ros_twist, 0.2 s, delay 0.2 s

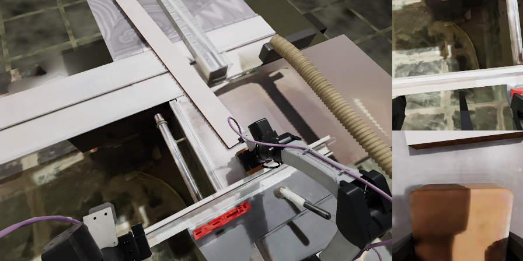R 403 -196 38, 22 3 -98, 12 -99 -1, 72. L 276 275 297, 45 0 -89, 1 -100 0, 90. Camera 213 130 850, 41 -19 -89, -36 -93 3

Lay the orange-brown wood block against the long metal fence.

right_twist: {linear: {x: -0.009, y: 0.001, z: -0.022}, angular: {x: 0.00, y: 0.00, z: 0.00}}
right_gripper: {position: 0.031}
left_twist: {linear: {x: 0.000, y: 0.000, z: 0.000}, angular: {x: 0.00, y: 0.00, z: 0.00}}
left_gripper: {position: 0.090}
